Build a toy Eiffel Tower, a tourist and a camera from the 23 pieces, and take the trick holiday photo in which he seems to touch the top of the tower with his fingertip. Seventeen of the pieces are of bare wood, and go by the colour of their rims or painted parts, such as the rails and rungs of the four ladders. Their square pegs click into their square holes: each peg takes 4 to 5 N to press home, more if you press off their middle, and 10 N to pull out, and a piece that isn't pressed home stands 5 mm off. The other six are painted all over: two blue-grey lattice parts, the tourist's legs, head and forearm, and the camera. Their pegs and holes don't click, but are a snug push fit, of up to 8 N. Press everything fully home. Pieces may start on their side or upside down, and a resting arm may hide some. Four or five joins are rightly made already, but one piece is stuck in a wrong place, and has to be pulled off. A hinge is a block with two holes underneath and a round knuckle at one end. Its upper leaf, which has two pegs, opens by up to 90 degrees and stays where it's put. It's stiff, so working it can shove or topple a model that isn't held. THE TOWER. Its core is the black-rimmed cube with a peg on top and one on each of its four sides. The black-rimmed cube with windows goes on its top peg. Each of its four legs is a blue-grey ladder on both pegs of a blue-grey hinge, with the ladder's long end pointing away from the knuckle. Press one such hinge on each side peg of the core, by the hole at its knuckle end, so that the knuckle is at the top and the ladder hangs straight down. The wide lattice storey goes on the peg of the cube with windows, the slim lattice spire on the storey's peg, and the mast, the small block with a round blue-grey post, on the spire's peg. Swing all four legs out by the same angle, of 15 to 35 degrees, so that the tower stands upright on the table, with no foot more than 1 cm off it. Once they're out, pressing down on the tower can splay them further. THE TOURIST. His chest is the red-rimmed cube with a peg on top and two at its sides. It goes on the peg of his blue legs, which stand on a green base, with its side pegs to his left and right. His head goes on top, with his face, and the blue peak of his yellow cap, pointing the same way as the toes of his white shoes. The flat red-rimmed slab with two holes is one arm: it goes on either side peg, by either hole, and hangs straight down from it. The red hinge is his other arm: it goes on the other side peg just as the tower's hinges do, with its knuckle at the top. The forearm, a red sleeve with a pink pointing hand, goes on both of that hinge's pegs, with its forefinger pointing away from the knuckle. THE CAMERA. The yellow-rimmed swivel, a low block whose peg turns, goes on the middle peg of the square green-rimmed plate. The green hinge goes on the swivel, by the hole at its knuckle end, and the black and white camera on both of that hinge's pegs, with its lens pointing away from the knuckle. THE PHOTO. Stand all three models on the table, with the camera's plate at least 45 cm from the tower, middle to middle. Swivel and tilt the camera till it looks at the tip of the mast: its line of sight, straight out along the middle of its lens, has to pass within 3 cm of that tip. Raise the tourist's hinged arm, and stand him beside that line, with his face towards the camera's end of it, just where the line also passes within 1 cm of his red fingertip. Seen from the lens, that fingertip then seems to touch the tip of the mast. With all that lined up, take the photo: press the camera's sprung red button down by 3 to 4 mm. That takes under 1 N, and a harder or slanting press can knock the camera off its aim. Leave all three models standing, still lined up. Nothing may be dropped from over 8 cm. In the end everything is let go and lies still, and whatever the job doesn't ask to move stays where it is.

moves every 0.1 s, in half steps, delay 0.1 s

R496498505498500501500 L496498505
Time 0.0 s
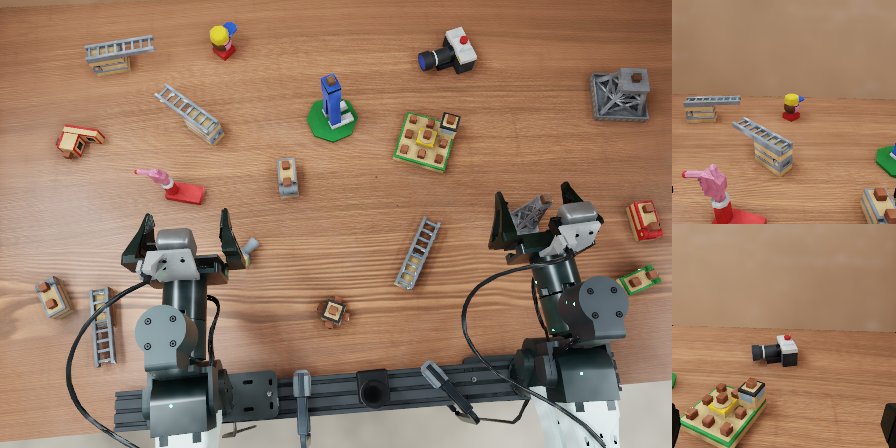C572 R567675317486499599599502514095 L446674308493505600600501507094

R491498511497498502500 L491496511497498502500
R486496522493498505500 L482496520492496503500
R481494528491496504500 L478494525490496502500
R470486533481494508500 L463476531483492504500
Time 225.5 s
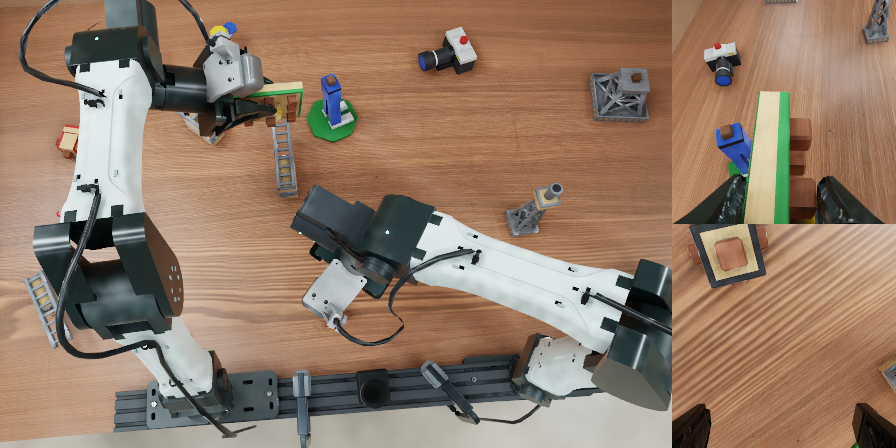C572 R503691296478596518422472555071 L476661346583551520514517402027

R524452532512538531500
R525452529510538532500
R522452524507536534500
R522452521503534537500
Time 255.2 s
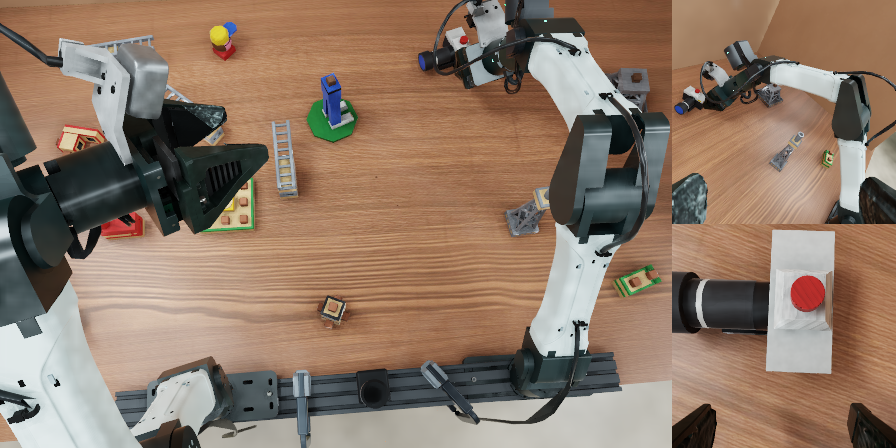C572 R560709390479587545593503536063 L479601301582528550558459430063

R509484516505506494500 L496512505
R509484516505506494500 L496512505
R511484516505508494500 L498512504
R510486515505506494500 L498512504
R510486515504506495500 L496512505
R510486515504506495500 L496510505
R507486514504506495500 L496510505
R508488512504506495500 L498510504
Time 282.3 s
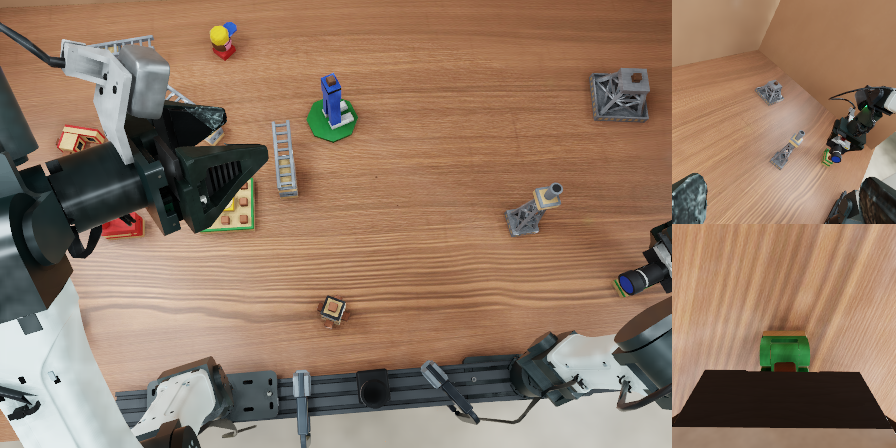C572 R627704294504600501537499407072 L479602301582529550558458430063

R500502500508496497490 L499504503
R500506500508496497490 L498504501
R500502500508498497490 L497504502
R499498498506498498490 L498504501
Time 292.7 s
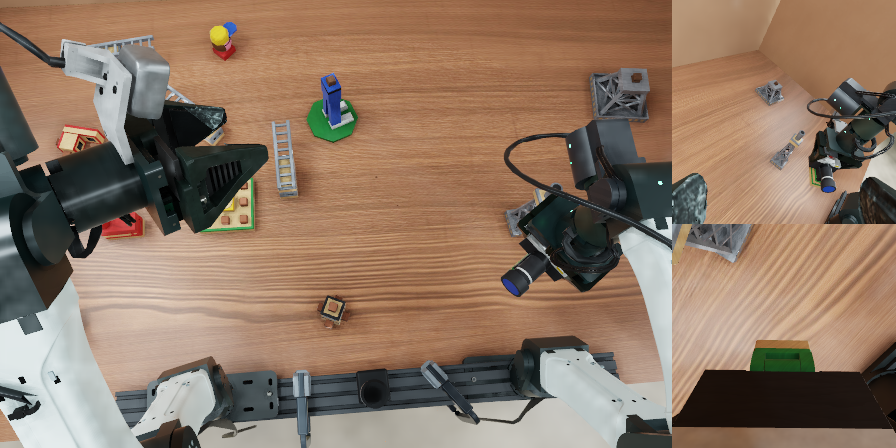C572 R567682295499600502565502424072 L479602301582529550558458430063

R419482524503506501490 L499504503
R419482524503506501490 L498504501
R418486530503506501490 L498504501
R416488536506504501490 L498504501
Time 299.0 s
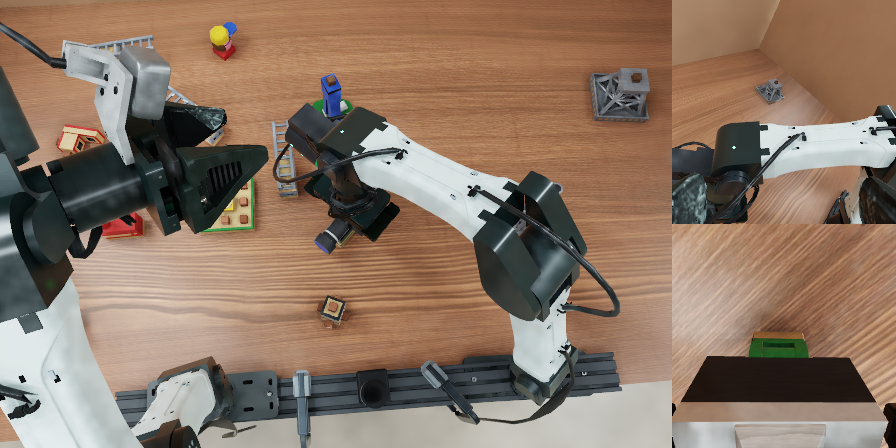C572 R504705318503600499578497437094 L479602301582529550558458430063

R542432544511494519500
R554452543507492517500
R567468548507488514500
R568482545508484512500
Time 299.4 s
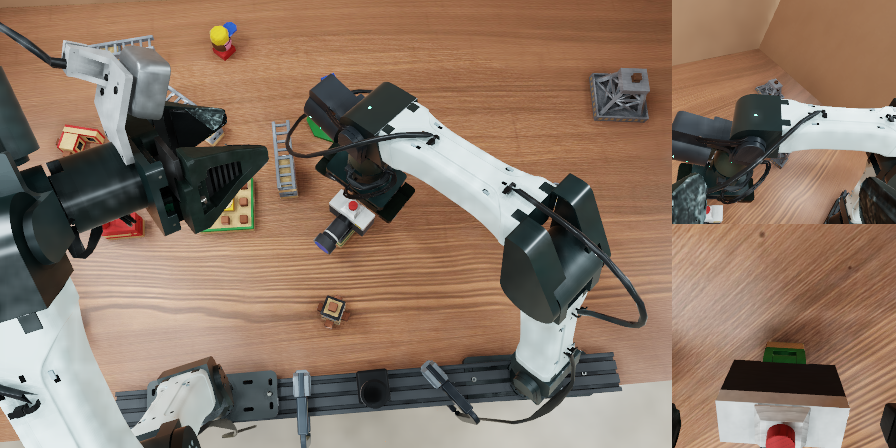C572 R510699326496600504579505439094 L479602301582529550558458430063

R568486545508480509500
R571482546511480509500
R574478546512480511500
R574476544512482511500
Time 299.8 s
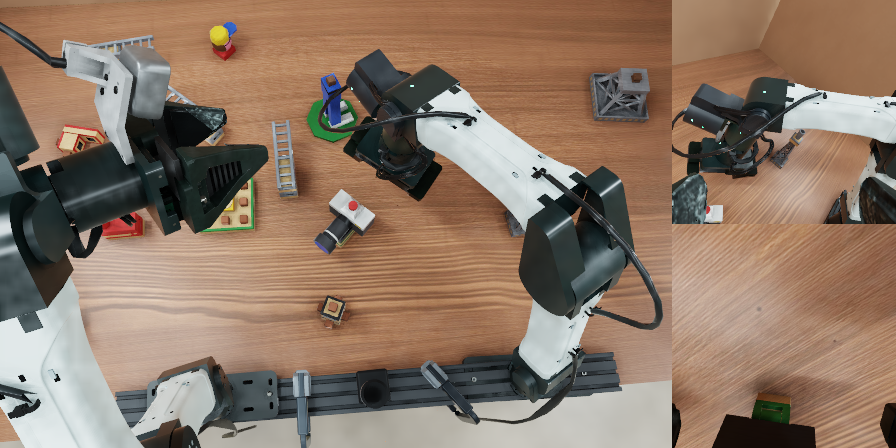C572 R521700335493599507583510445094 L479602302582529550558458430063

R573476542513482508495
R573478539515482507495
R572480538515482507500
R577478537513482505500
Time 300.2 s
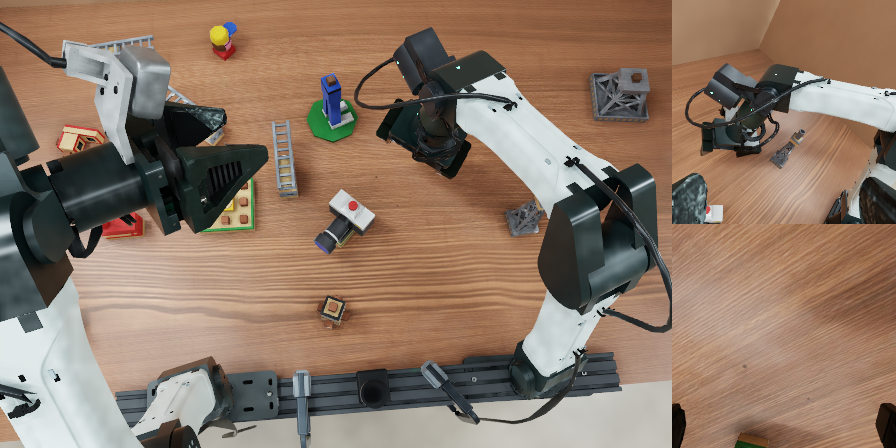C572 R533700344489599513586515451090 L479602302582529550558458430063

R578476536515482504500
R577476534516482506500
R578476531517482503500
R578476529517482503500
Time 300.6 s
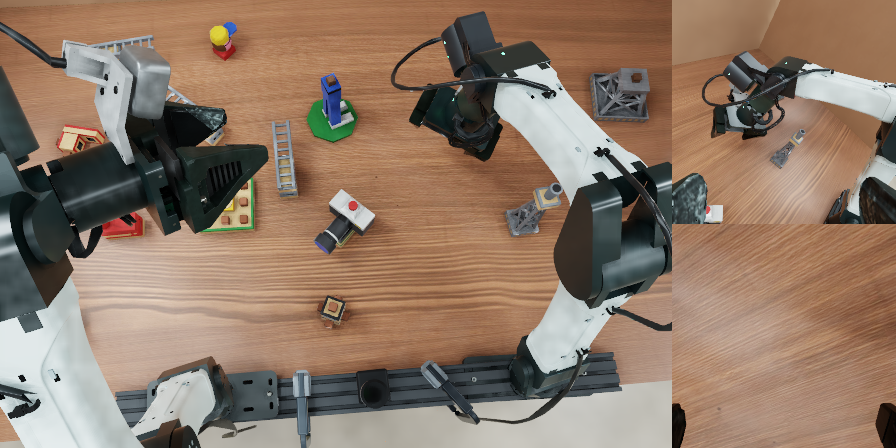C572 R545700351488598518589519458090 L479602302582529550558458430063

R577476527517484503500
R579476526516484501495
R579474523517484500495
R578474524517484500500
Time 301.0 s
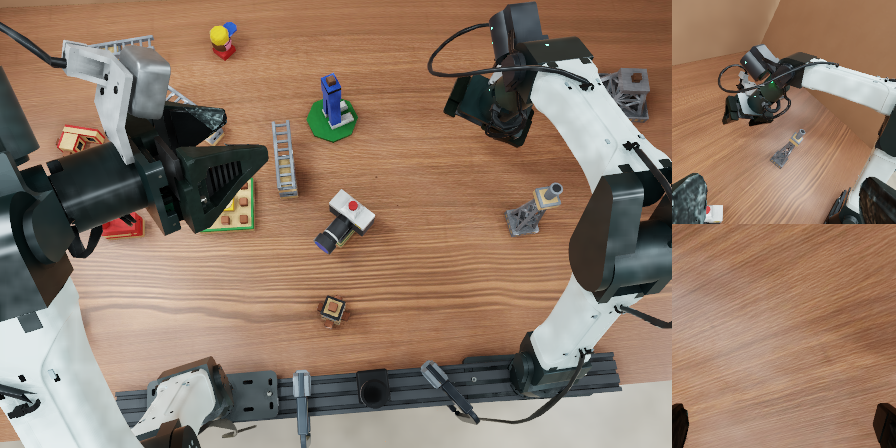C572 R560699357488596524591520465086 L479602302582529550558458430063

R579474523518484497500
R582474524518484497500
R579474526518484497500
R581474526519486496500
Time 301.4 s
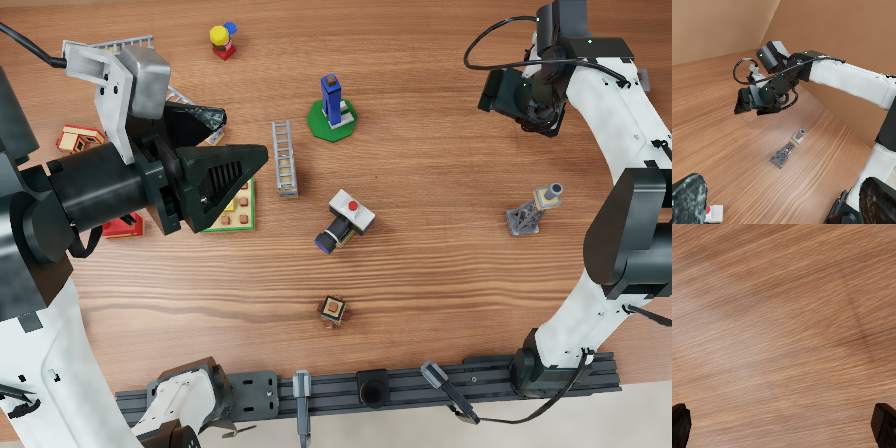C572 R572699360489595528593520470086 L479602302582529550558458430063

R581472529518486495500
R581474529518486495500
R583476528517486493495
R586484526515486494495
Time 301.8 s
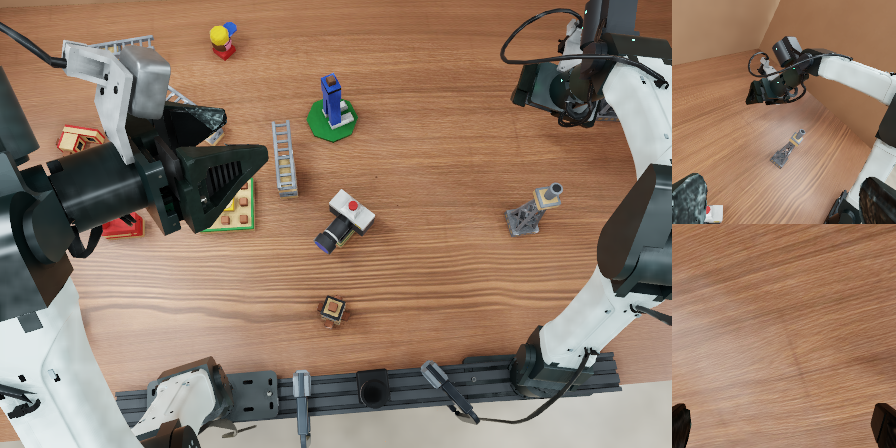C572 R586697364491593535596518476083 L479602302582529550558458430063

R582486524514486493500
R584484522516486491500
R585482521516486491500
R584480520515486490500
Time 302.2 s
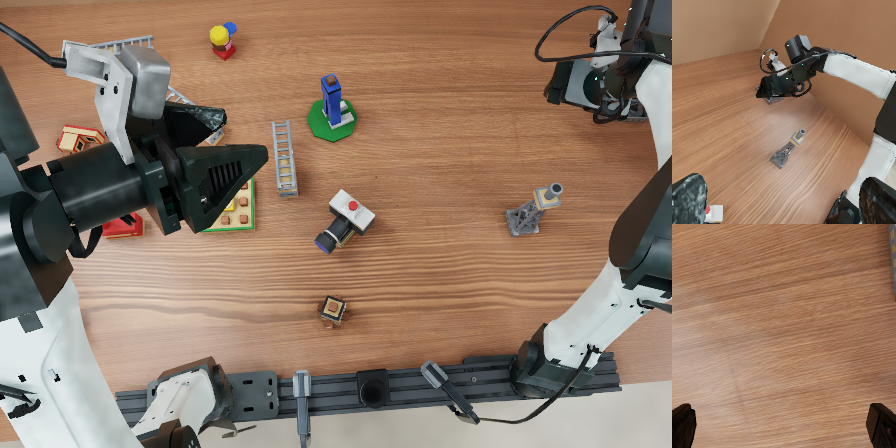C572 R600697367494591540597514482081 L479602302582529550558458430063

R586482518515486490500
R586482516514486488500
R586482516514486488500
R585480517514488488495
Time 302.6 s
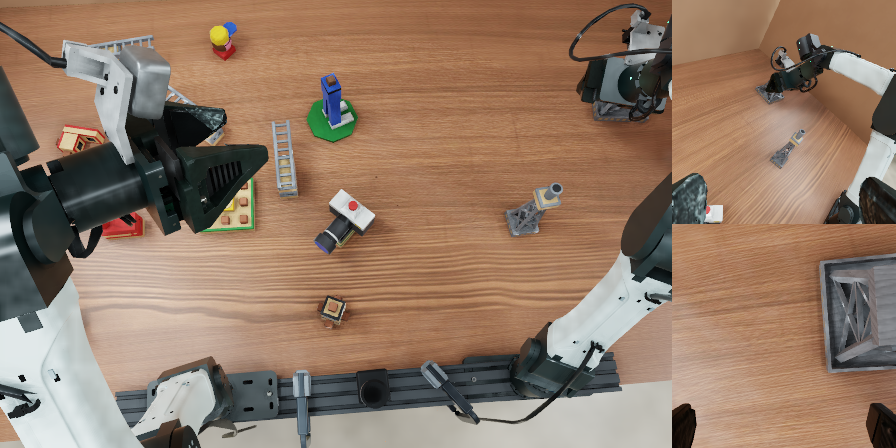C572 R614696369499590544599508487081 L479602302582529550558458430063

R577482517512488489495
R566482515510490490500
R552484512510490493500
R541490513508492494500
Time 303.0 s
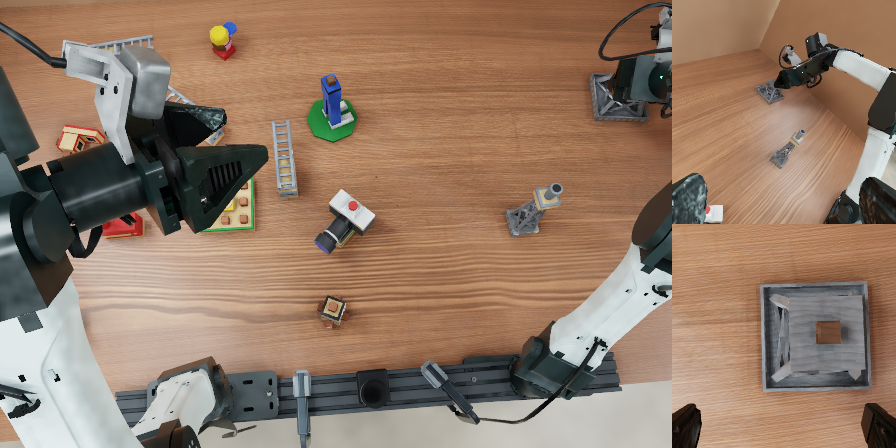C572 R626696371503588547600501492076 L479602302582529550558458430063

R533494516509494496500
R527498518508496497500
R525498515506498498500
R524494513
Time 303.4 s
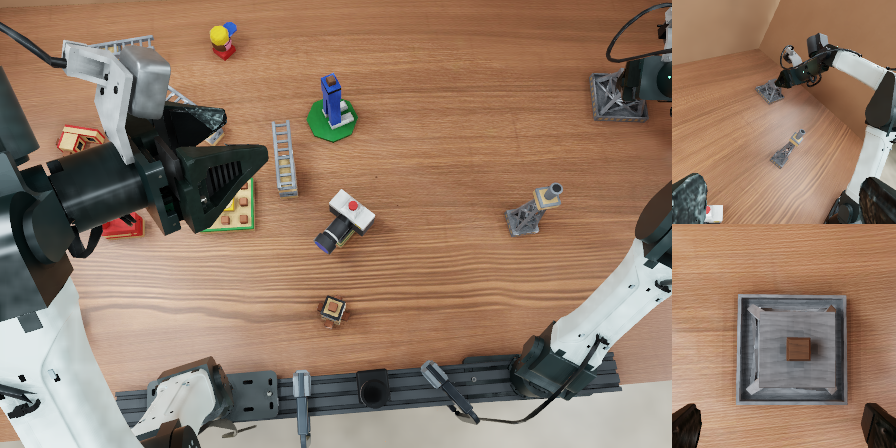C572 R628698373504587548600499494076 L479602302582529550558458430063

R518494512
R514496513506500501500
R509500513507500503500
R508498512
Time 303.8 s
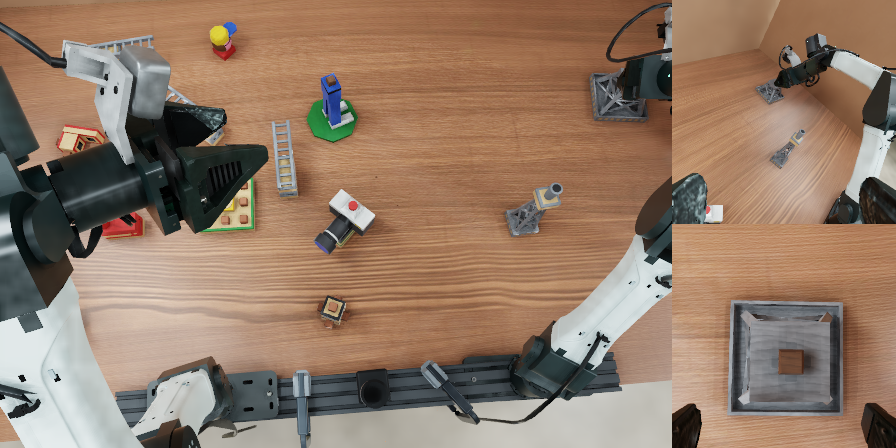C572 R630699374504587549600498495076 L479602302582529550558458430063

R506494505
R505492504
R507492503
R507492503
R507492503
R507492503
R507492503
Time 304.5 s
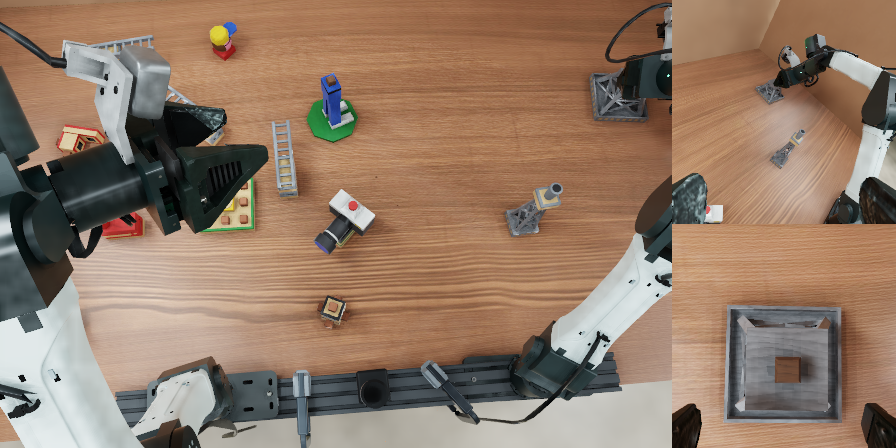C572 R630699375504587550600498495076 L479602302582529550558458430063

R505492504
R504492502
R503496501
hold
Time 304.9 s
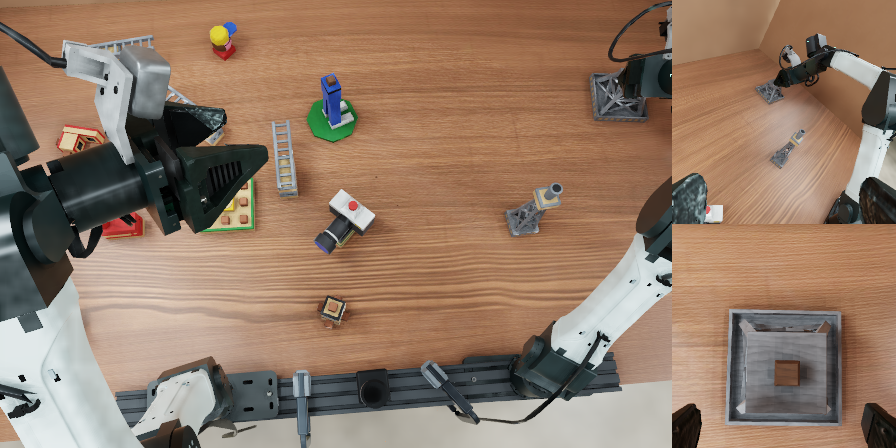C572 R630699375503586551600500495076 L479602302582529550558458430063

hold
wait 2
R501510509
R501522516
R499534520
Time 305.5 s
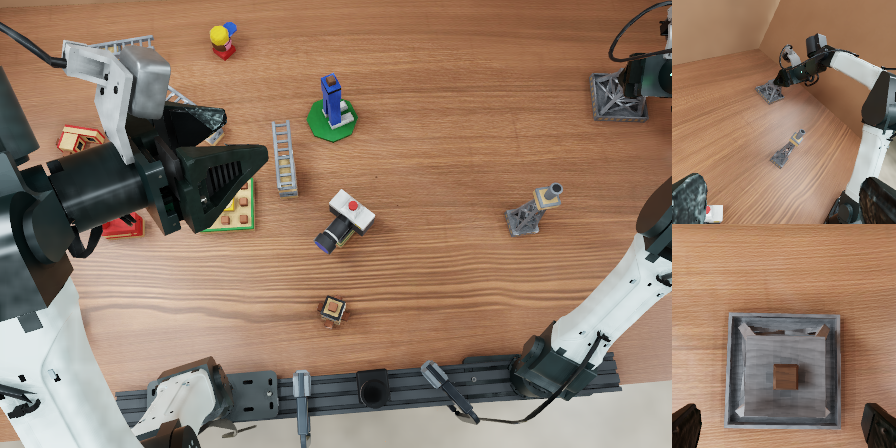C572 R631700377503585552600499495076 L479602302582529550558458430063

R498536518
R499524513497502499500
R501516512
R500510514
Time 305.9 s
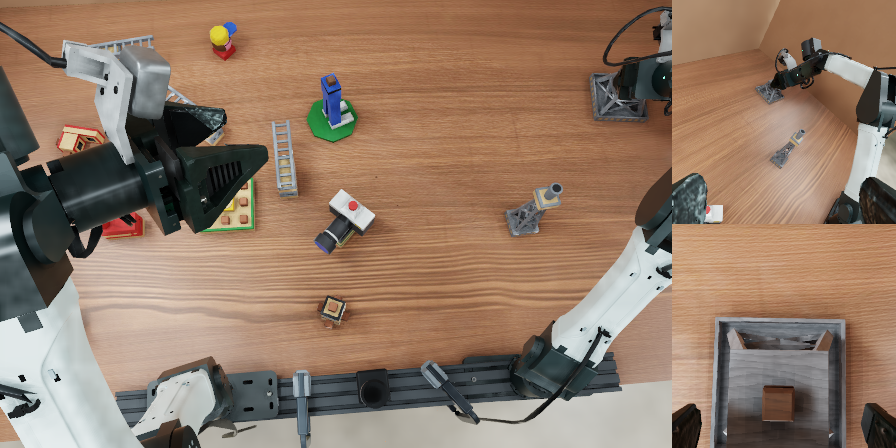C572 R631705378503586551600500495076 L479602302582529550558458430063

R500512514
R498516511
R496514508
R496510508
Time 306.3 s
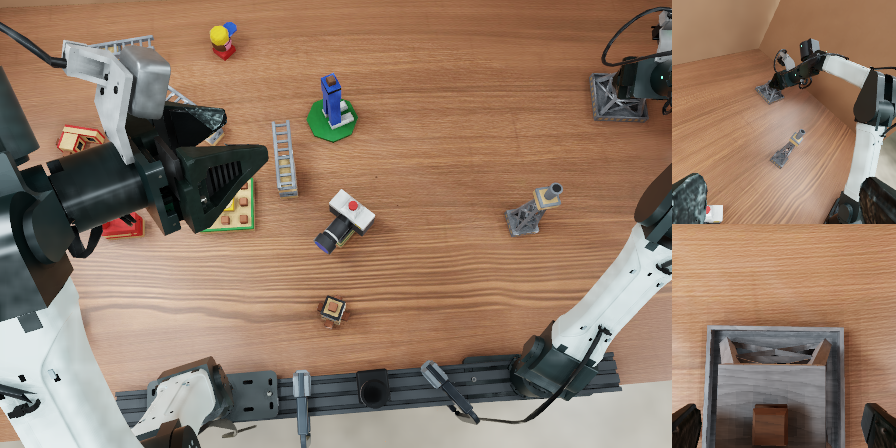C572 R632707380503586551600500495076 L479602302582529550558458430063

R497512509
R497510507
R497508502
R497504502
